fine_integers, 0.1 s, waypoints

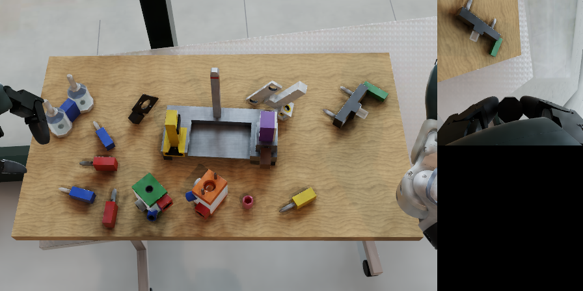R 395 -284 226, 65 -9 -76, 75 -10 65, 24, tips -26 62 123, -24 93 120, -53 37 50. L 281 262 248, -34 -58 -74, 92 -37 -13, 40, tips 20 56 120, 22 103 118, 49 35 46. Camera 1 3 803, 46 3 -89, 1 -100 -3
39509,-28444,22598,19104,16673,6223,2356,-2588,6230,12326,-2367,9269,12048,-5252,3696,5020,28087,26198,24825,21816,15570,-9510,4007,2038,5621,12017,2218,10313,11771,4908,3468,4646

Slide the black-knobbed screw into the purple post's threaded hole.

39014,-28948,20598,24136,14779,9514,0,-2585,6242,12321,-2374,9291,12054,-5252,3696,5019,28135,26192,24909,21785,15586,-9504,4522,2016,5700,12007,2195,10223,11756,4908,3468,4644
